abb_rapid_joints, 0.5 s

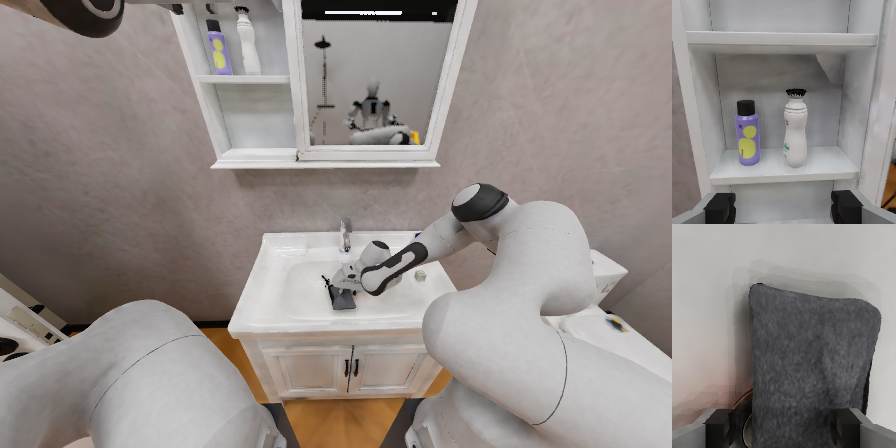R joints -36 75 36 -113 -58 164 -107, 487 -51 -142, -6 41 -91, -15 90 41, 54. L joints -35 -48 31 -127 42 157 25, 461 281 745, 96 -5 -26, -5 -100 1, 55. Camera -98 25 612, 83 -3 -55, -3 -100 0
T_ROB_R: MoveAbsJ [-35.7,75.2,36.3,-113.1,-58.0,163.8,-107.0], vmax, fine, tool0;
T_ROB_R: g_MoveTo 54.0;
T_ROB_L: MoveAbsJ [-35.1,-48.4,30.5,-126.6,41.9,156.8,24.8], vmax, fine, tool0;
T_ROB_L: g_MoveTo 55.3;

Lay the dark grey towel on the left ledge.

T_ROB_R: MoveAbsJ [-34.0,76.3,35.6,-111.7,-56.9,164.9,-107.0], vmax, fine, tool0;
T_ROB_R: g_MoveTo 54.4;
T_ROB_L: g_MoveTo 56.1;
